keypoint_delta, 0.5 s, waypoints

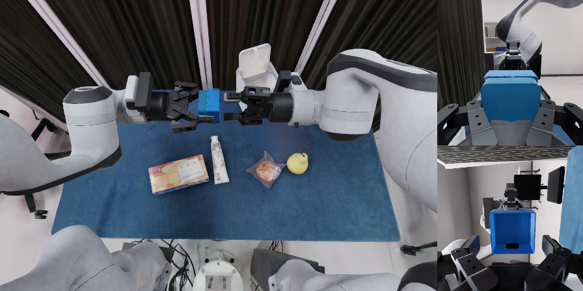R 10 510 300, -100 0 1, 0 100 -1, 85. L -35 512 306, 100 0 -1, -1 0 -100, 56. Camera 863, -2 93 36, 100 2 0

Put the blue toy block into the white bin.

R482502497500495501500505503 L500501500501498540500498461
